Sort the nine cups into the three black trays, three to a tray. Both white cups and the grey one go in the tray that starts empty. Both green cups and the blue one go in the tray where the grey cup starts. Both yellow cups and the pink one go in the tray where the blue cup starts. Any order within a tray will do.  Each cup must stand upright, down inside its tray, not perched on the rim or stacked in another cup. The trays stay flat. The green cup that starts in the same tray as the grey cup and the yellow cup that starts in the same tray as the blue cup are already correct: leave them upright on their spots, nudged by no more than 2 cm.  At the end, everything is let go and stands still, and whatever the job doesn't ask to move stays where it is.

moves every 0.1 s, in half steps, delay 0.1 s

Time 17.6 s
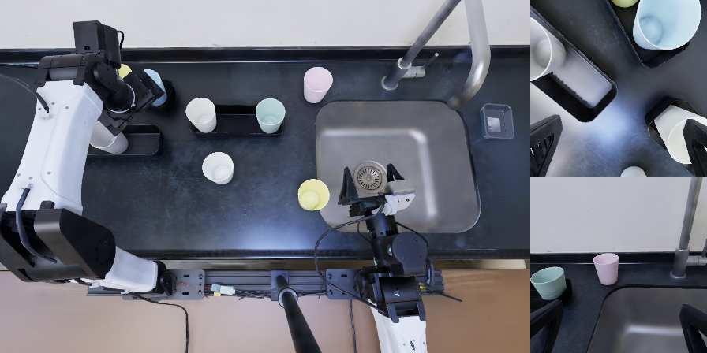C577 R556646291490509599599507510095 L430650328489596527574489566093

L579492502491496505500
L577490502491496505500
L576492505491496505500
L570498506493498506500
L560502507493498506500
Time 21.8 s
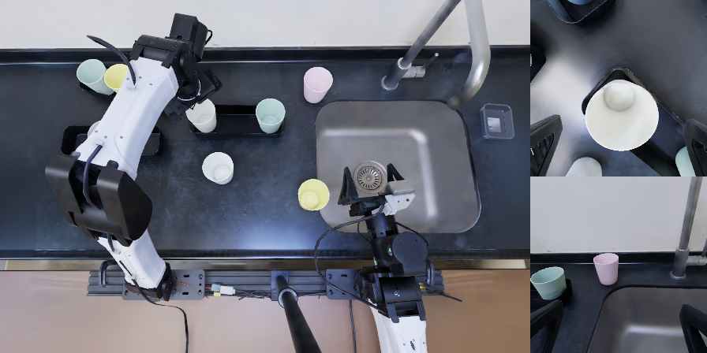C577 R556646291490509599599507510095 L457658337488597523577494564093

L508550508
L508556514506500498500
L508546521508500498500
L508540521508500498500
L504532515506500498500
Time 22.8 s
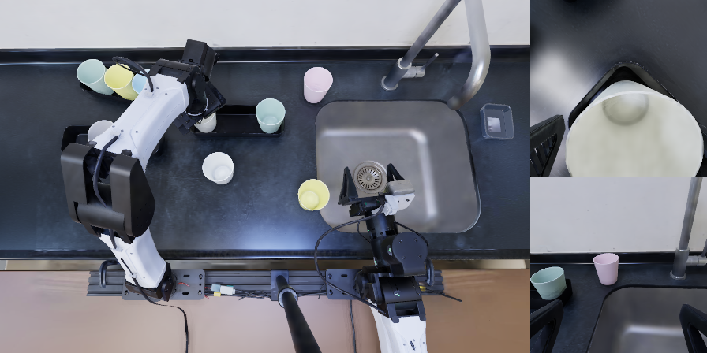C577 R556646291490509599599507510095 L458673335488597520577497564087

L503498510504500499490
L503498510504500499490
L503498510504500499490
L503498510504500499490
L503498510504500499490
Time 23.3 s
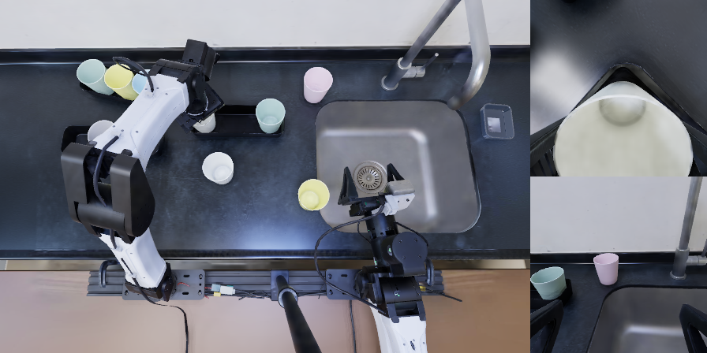C577 R556646291490509599599507510095 L458673335488597520577496564073

L503498510504500499495
L503498510504500499495
L500468500502500499495
L497438488498500499505
L495396483
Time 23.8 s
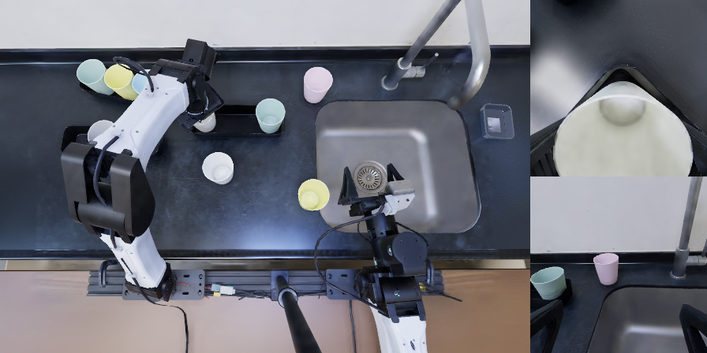C577 R556646291490509599599507510095 L458673336488597521577496564073

L494360479498500501500
L491350475496498499500
L485352469494496500500
L463378456496492499500
L441412443494486500500
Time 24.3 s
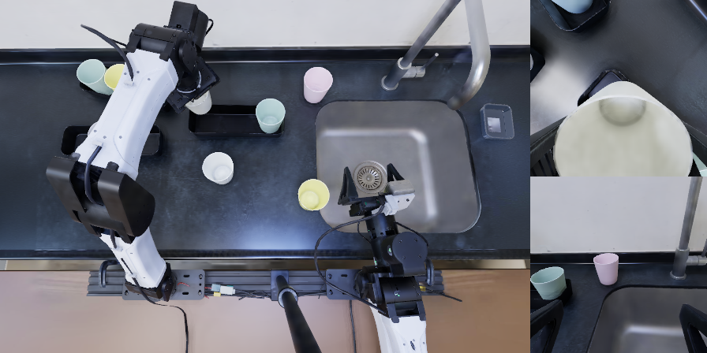C577 R556646291490509599599507510095 L458650339489596526577492564073

L422450432492482500500
L410448433498478499500
L409444439504478499500
L414444448510480497500
L416454450508480498500
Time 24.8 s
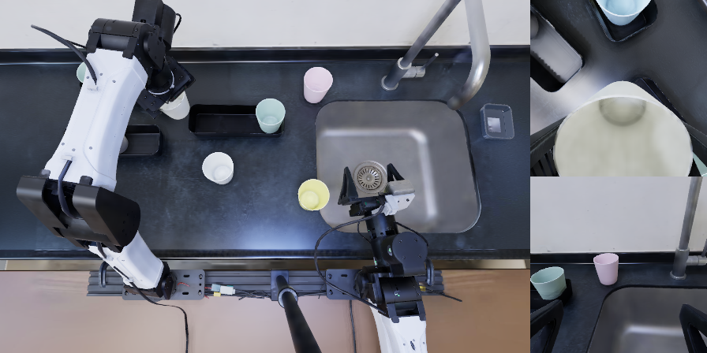C577 R556646291490509599599507510095 L445645332485597521569495572073

L417462452508480498500
L419464453510482497500
L422464455510484497500
L425466458510486499500
L433468464512488499500
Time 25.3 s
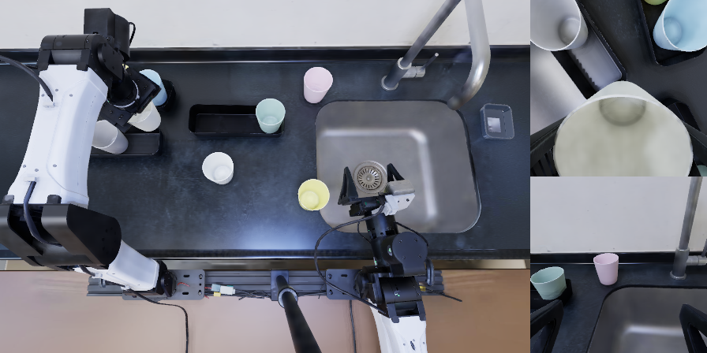C577 R556646291490509599599507510095 L428645324482597517556496583073

L449472470510494497500
L466484482508498498500
L482490494508502498500
L491496496505504497500
L491496498505504497500
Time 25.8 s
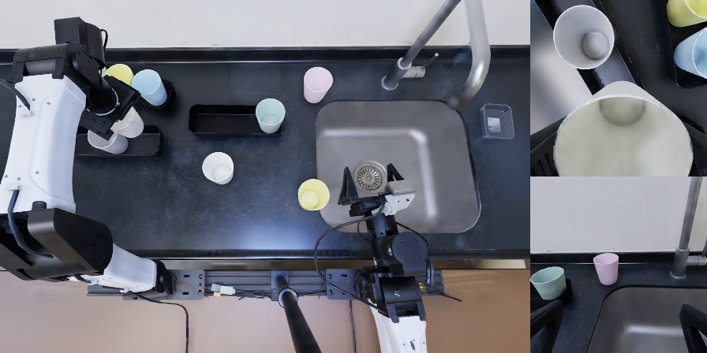C577 R556646291490509599599507510095 L419646321480597516551497586073

L491496498505502497500
L491502496
L493504496
L491504496501502496500
L493502498
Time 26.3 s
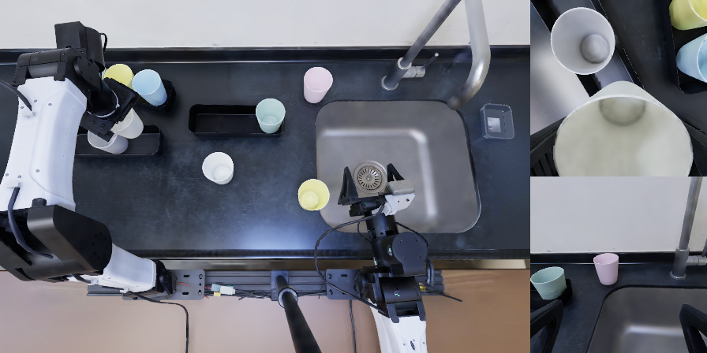C577 R556646291490509599599507510095 L417649321480597516550496586073

L496498499
L497498497501504496500
L499500496501504496500
L498500494499504496500
L498500494499504496500
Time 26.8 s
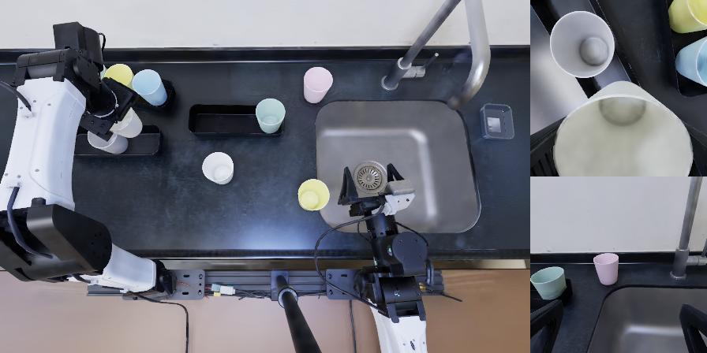C577 R556646291490509599599507510095 L417649322479596517550495587073

L498498494498504494500
L498498494498504494500
L498498494499504496500
L498496494
L498496494
L498496494
L498496494
L498496494
L498496494
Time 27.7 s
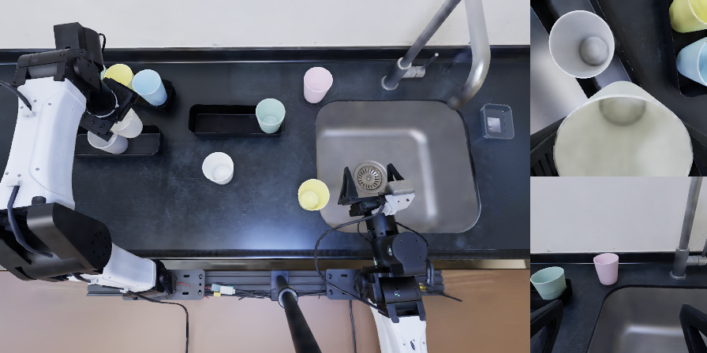C577 R556646291490509599599507510095 L417649322480596517550496586073

L500496494
L500496494
L500496494
L500496494
L500496494
L500496494
L500496494
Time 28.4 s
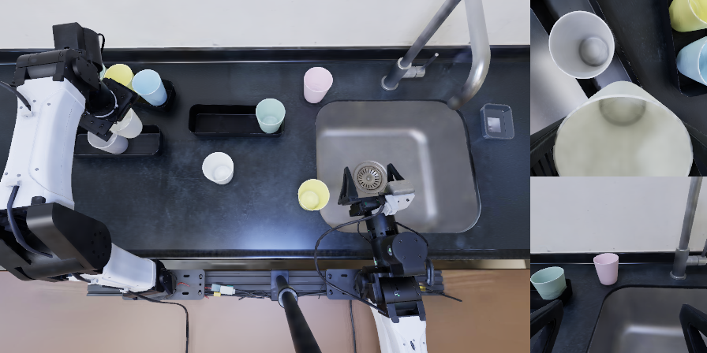C577 R556646291490509599599507510095 L417650322480597517551496586073

L501494496
L503494495
L501494496
L501492496
L501492496
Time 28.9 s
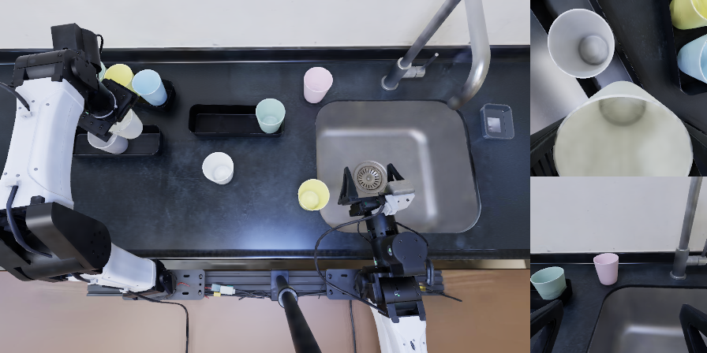C577 R556646291490509599599507510095 L417650322481597516551495586073

L501492496
L501512504506498500500
L503530512508498500500
L503552512511498501500
L503556518513498501500
L503558518513498503500
L501552520515498502500
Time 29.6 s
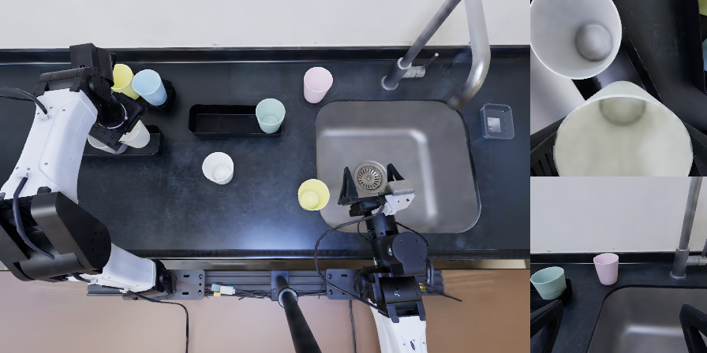C577 R556646291490509599599507510095 L417662320482597513551498586073

L501544520513498503500
L501540518511498501500
L502528516509498502500
L503526510504498501500
L502518508502498499522
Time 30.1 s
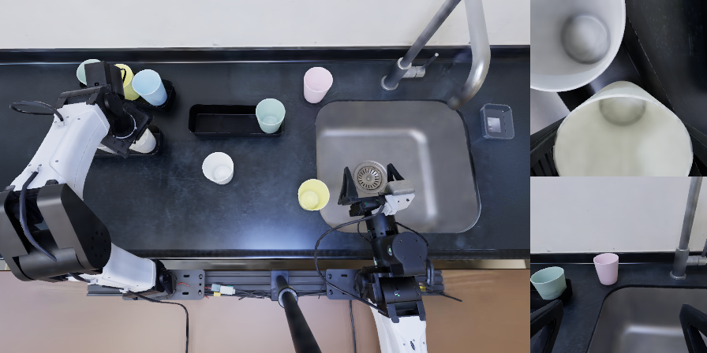C577 R556646291490509599599507510095 L417672320482597516551495586073

L502512508502498499522
L504510507502500499513
L503510505
L503510503
L503508503
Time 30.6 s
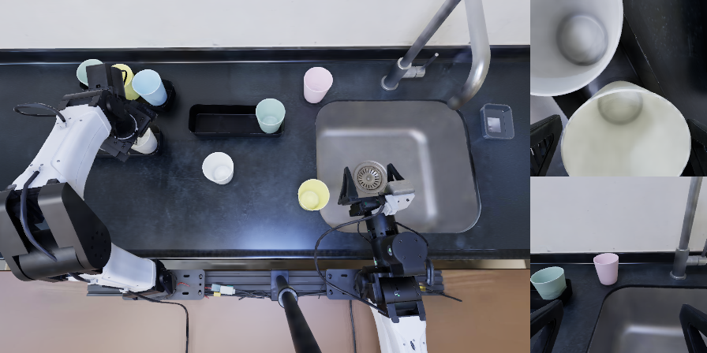C577 R556646291490509599599507510095 L417672320482597517551494586093

L505480495498498501500
L505450486496498499500
L507410481
L509370481502496501500
L529366476507496502500
L546378463507494502500
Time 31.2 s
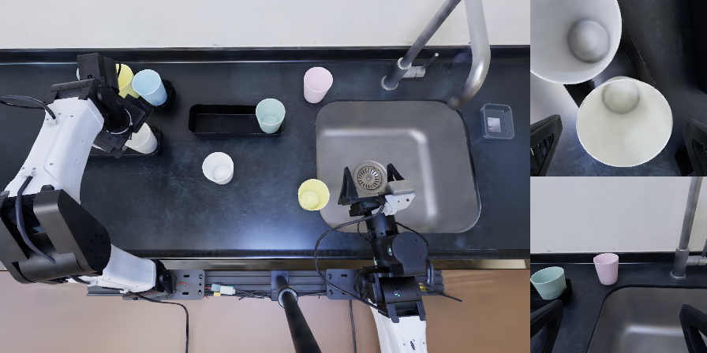C577 R556646291490509599599507510095 L417663320482597517551495586093

L565420450500494500500
L572452444496492501500
L571472440497490503500
L568480438497488505500
L566486437497488505500
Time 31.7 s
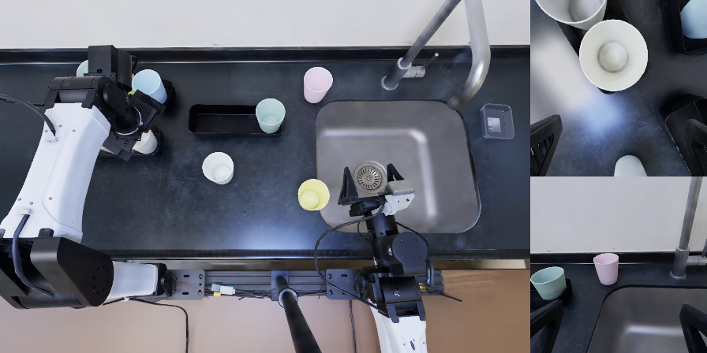C577 R556646291490509599599507510095 L431652314484597519553492585093

L561486442499488504500
L560486445500486506500
L560486445500486506500
L560486447502486506500
L558486445502486506500
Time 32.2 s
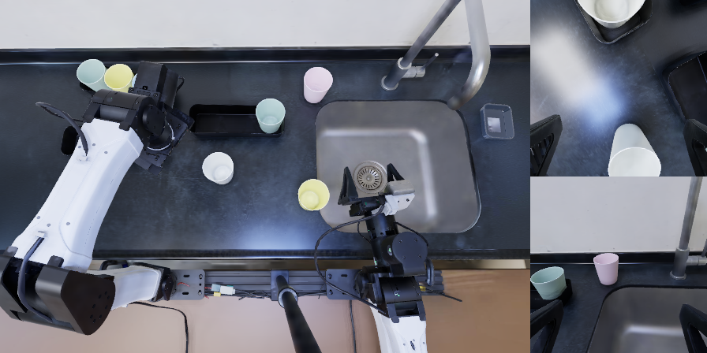C577 R556646291490509599599507510095 L447652306484597517553493585093

L556486446502486506500
L556486448502488508500
L554494455500490508500
L546498463498492509500
L536502472498492509500
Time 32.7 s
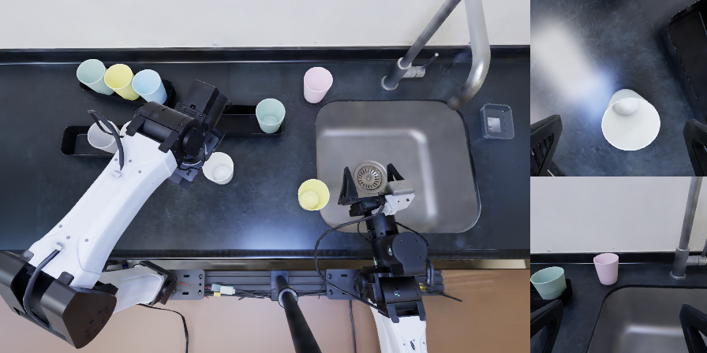C577 R556646291490509599599507510095 L463652298485597518553493584093

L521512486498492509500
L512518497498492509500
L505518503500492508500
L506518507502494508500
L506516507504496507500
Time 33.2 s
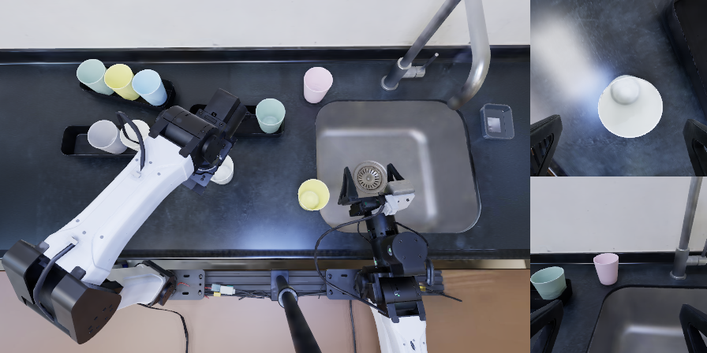C577 R556646291490509599599507510095 L468654296484597516552494585093

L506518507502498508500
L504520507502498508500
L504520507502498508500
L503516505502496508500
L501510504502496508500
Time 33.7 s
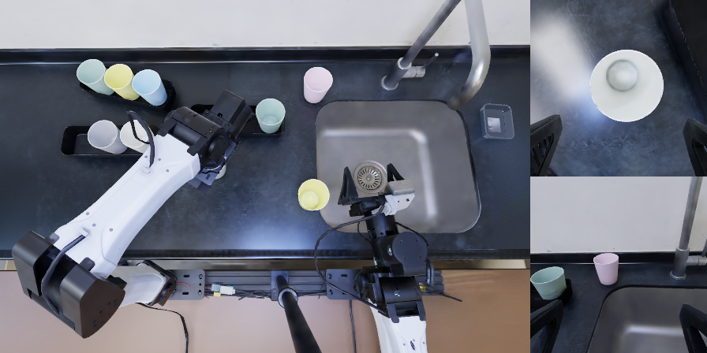C577 R556646291490509599599507510095 L470657298484597517552494585093

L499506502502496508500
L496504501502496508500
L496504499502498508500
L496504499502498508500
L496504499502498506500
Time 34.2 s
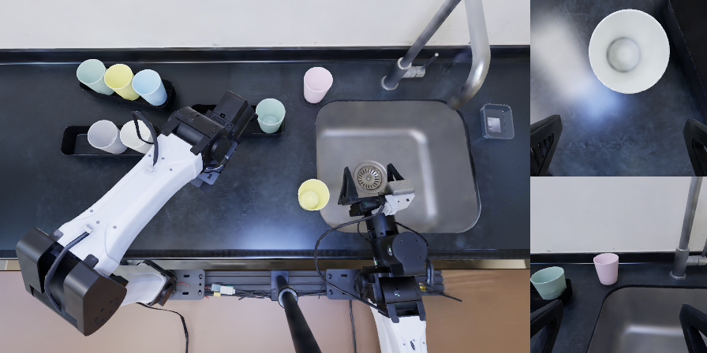C577 R556646291490509599599507510095 L470658298483597517552494585093

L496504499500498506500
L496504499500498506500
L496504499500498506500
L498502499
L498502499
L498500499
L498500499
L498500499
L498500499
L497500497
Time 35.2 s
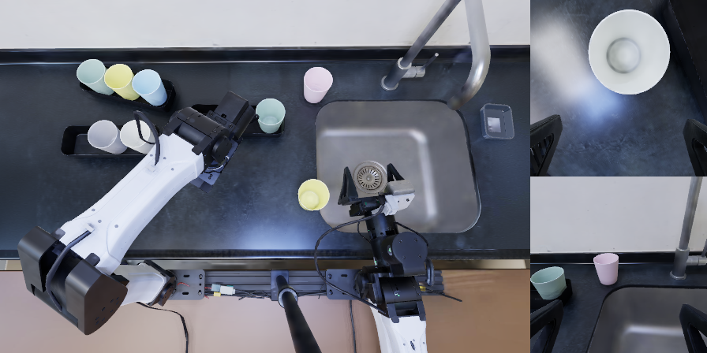C577 R556646291490509599599507510095 L470658298483597517551494586093

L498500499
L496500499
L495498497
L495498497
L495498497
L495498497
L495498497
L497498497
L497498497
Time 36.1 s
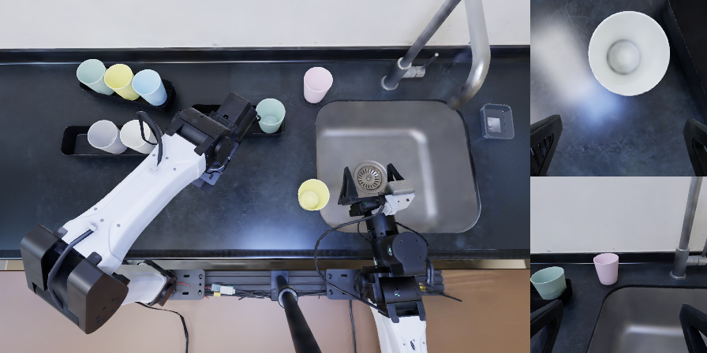C577 R556646291490509599599507510095 L470658298481597518551494586093

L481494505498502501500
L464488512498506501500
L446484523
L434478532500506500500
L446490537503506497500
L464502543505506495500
